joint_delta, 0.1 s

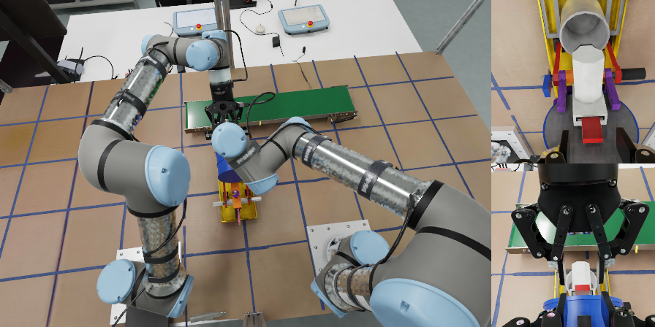R joints 128 -91 113 -144 -110 33, 430 15 287, 58 1 -82, 1 -100 0, 34. L joints -110 -124 -61 -118 80 -17, 478 16 234, -56 -2 -83, 2 -100 1, 46. Camera -36 -11 1019, 42 -3 -91, -11 -99 -2

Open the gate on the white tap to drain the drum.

R501505511485500500499 L498503488509499498501
